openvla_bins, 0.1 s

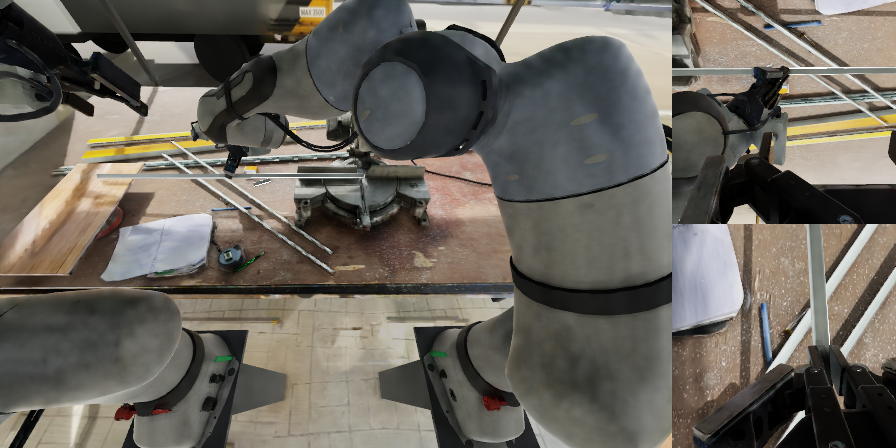R -347 -164 722, -53 51 68, 0 -80 60, 12. L -377 -195 386, -3 11 99, -100 1 -3, 88. Camera 611, 1 -59 -81

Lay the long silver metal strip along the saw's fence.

128 130 130 128 128 128 0 128 128 128 128 128 128 255
